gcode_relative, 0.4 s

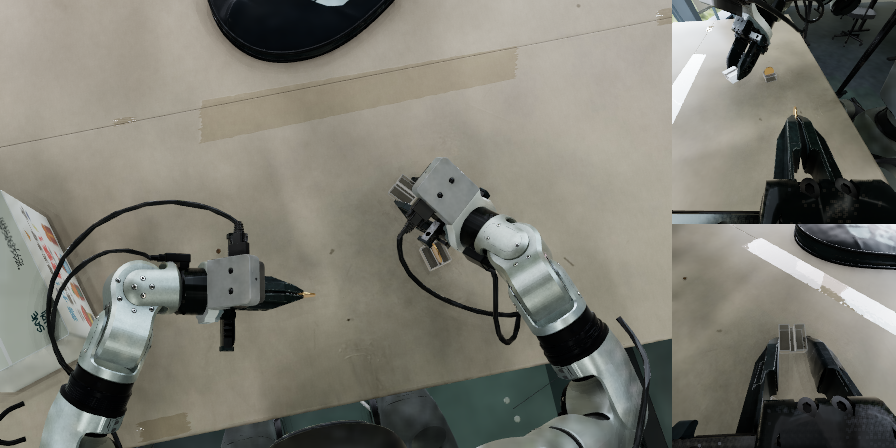R 317 -150 39, 63 50 -60, 62 -78 0, 27. L 230 7 78, -18 -88 -44, -98 19 2, 1. Camera 113 -14 1008, 19 -4 -98, -23 -97 0

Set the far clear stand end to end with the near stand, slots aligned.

T1 G91 G1 X-32.6 Y42.7 Z0.8 A0.1 B0.0 C15.7 S0.0
T2 G91 G1 X0.0 Y0.0 Z0.0 A0.0 B0.0 C0.0 S0.0
